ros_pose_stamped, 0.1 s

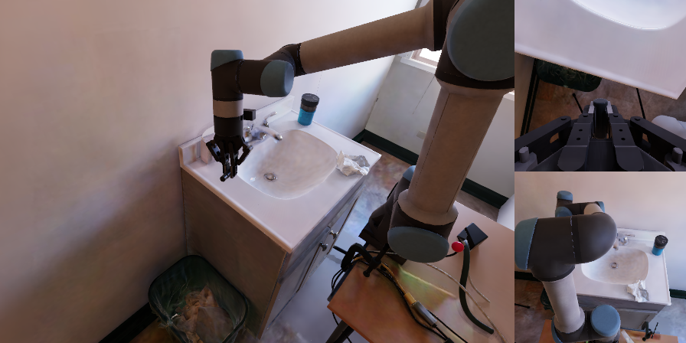R 419 298 124, -26 15 -95, -91 -36 20, 10. Camera 28 716 626, 44 -61 -65, -74 -66 12
pose: {position: {x: 0.4187, y: 0.2984, z: 0.1235}, orientation: {x: 0.811, y: -0.564, z: -0.151, w: 0.016}}
gripper: {position: 0.0103}

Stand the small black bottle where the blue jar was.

pose: {position: {x: 0.4092, y: 0.2880, z: 0.1026}, orientation: {x: 0.861, y: -0.474, z: -0.159, w: 0.095}}
gripper: {position: 0.0000}
